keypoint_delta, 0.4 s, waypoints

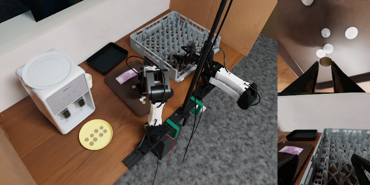R 259 946 1023, -78 8 63, 63 2 78, 93. L 41 1079 787, -10 99 9, 97 7 25, 22. Camera 1134, 1 80 60, 100 -1 0

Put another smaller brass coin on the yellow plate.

R500500500500500499500500500 L394488383508500485515503497
